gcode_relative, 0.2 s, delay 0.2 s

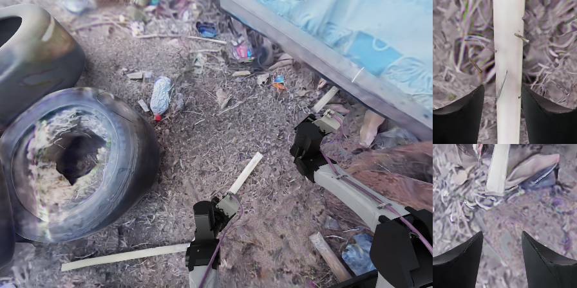R 578 -373 95, 50 -82 -28, -85 -53 0, 44. L 382 106 40, 28 -38 -88, -83 -56 -2, 43. Camera 494 36 719, 21 -2 -98, -33 -94 -5

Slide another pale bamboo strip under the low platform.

T1 G91 G1 X0.0 Y0.0 Z0.0 A0.0 B0.0 C0.0 S45.1
T2 G91 G1 X0.1 Y-0.3 Z-0.5 A-0.1 B0.0 C0.0 S0.0
